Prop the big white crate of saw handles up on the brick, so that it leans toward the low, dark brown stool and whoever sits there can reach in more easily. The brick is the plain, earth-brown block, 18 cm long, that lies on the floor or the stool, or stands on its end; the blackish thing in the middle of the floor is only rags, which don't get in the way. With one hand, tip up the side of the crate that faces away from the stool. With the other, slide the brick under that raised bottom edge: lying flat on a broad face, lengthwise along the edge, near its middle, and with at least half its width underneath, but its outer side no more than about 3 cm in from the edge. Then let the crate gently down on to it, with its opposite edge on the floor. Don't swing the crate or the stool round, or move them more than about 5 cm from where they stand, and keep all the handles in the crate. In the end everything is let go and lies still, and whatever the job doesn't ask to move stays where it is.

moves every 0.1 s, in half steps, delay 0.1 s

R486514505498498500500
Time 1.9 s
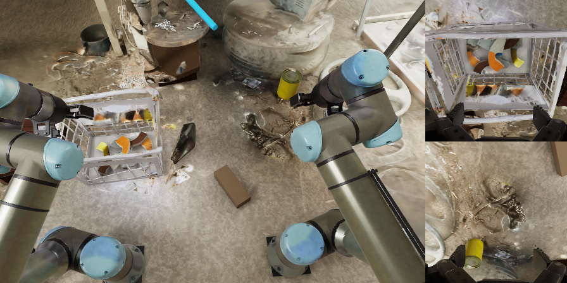C557 R571658384497588548400500494087 L387654372497587550400500493088

R449554517492490500500
R395610525486480501500
R345666520478472501500
R316706495474466497500
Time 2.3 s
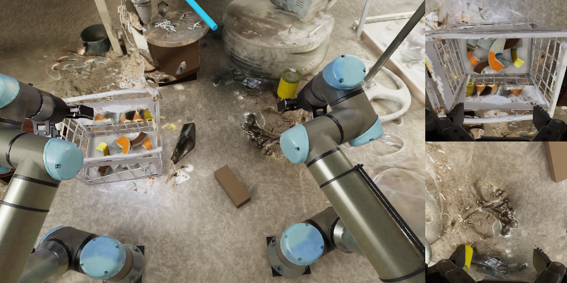C557 R563666386494590544401499489087 L387654372497587550400500493088

R306732460470462494500
R320740419470460492500
R348732388469462490500
R387710372473466485500
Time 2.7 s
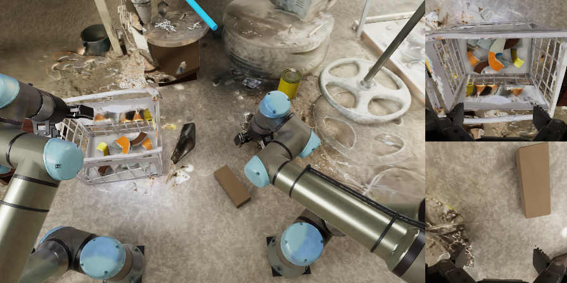C557 R526712378489597523407498464087 L387654372497587550400500493088

R427674376479470485500
R461632396485476487500
R483580433492484492500
R494536470496494496500
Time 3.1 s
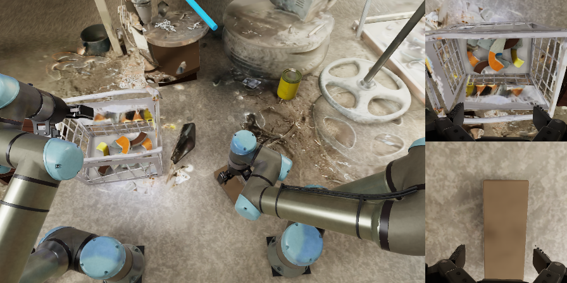C557 R513742358494599509415500448087 L387654372497587550400500493088

R500508492
hold
hold
hold
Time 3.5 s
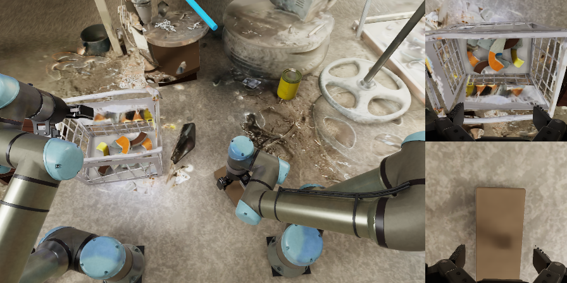C557 R512744355495600508416500446087 L387654372497587550400500493088

R498512500
R498524502
R498524502
R500524500
R500526500
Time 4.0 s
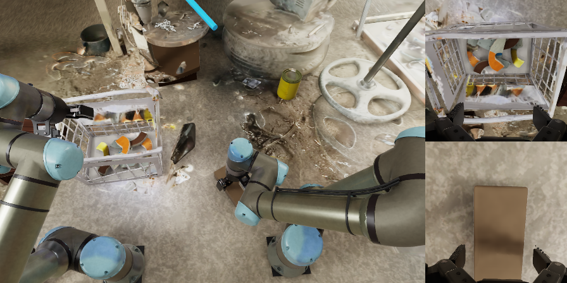C557 R512748356495600507416500446087 L387654372497587550400500493088

R500532500
R500530500
R500528500
R500518500
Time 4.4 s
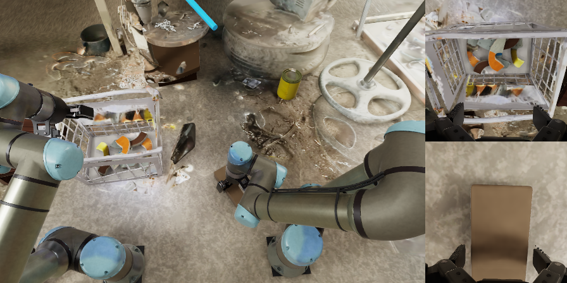C557 R512753356495600508416500446087 L387654372497587550400500493088

R500510500
R500500500500500500491
R500498500500500500491
R500492500500500500460
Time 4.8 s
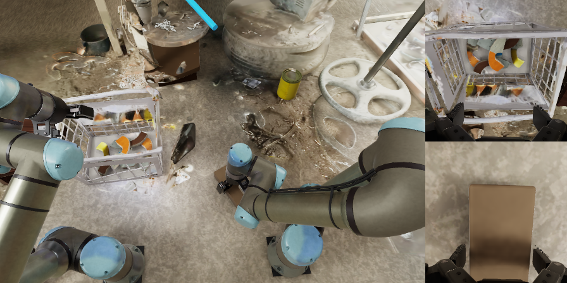C557 R512755355495600507416500446083 L387654372497587550400500493088

R498492500500500500460
R498490500500500500460
R496490500500500500460
R496490502500500502460
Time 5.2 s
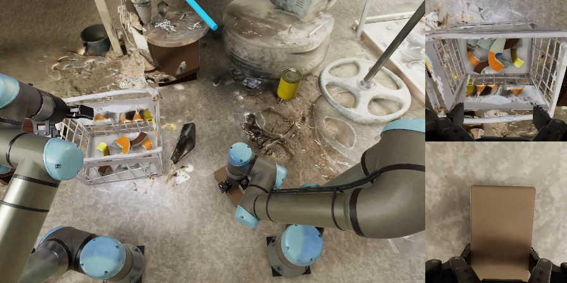C557 R513754355496600507416501447070 L387654372497587550400500493088

R496494502500500502460
R492466502
R488436503
R478420501
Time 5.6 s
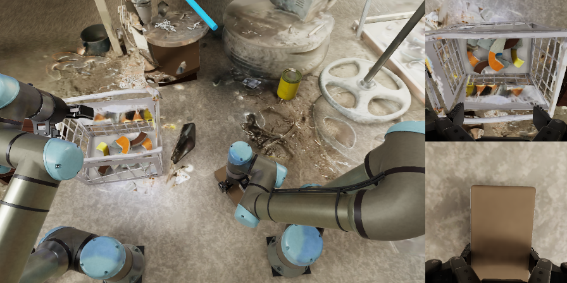C557 R512750355496600507415500447070 L387654372497587550400500493088

R474432497
R478460497
R488480501
R496496502
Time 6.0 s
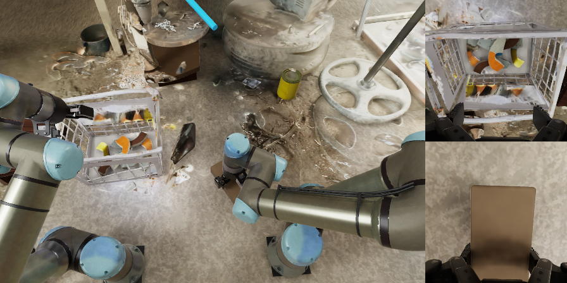C557 R509740354496600507416500446070 L387654372497587550400500493088

R496498502
R496498502
R498498502
hold
hold
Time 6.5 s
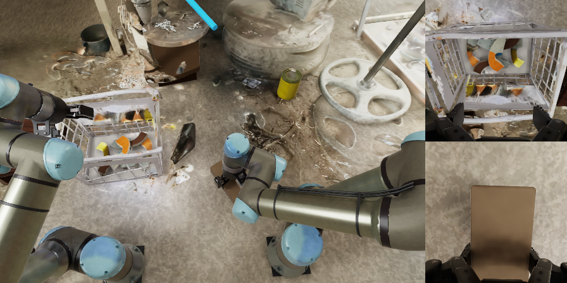C557 R509740355496600507416500447070 L387654372497587550400500493088

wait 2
R491496511500502500490
R468488536500510500490
R436484575500520500490
R410488615500528500490
R397502645500532500490
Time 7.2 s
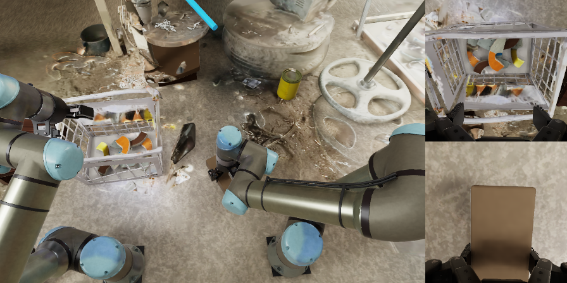C557 R501738363496600507412500453070 L387654372497587550400500493088

R398522665500536500490
R411544673500536500490
R430558664500532500490
R453558635500526500490
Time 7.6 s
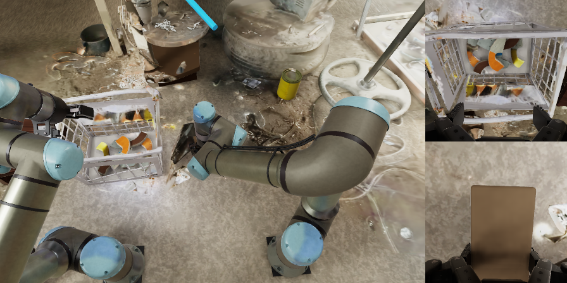C557 R483742393497600508404500473070 L387654372497587550400500493088

R474544587500518498490
R490522539500508498490
R498506508
hold
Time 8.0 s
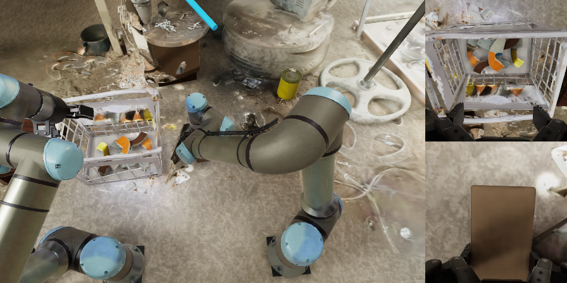C557 R478749408499600509401500483070 L387654372497587550400500493088

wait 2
R502512500
R502524500
R500528500
R500522498
R500514500
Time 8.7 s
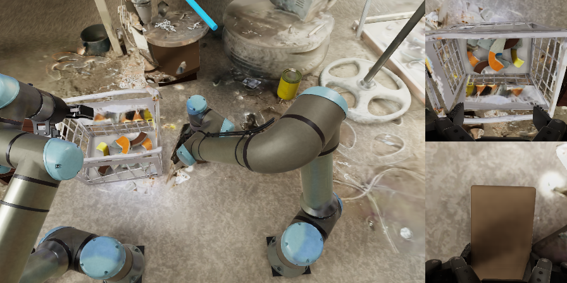C557 R479752408499600509401500483070 L387654372497587550400500493088

R500512500
R500508500
R500506498
R500504500500500502518
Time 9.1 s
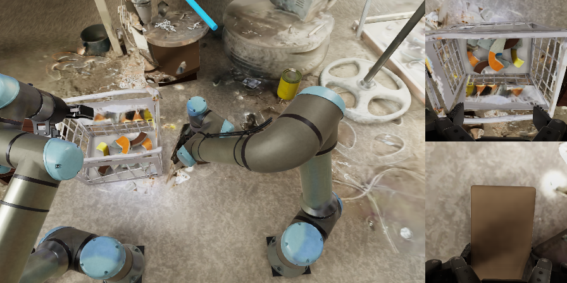C557 R479754408499600509401500483070 L387654372497587550400500493088

R500502500500500502518
R500502500500500500518
R502502498498500498513
hold
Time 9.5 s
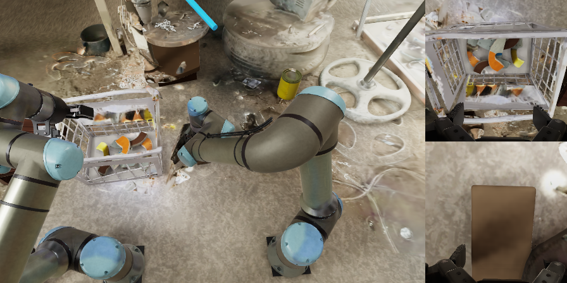C557 R479754408498600509401500483087 L387654372497587550400500493088

hold
hold
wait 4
R500468498
R500432500
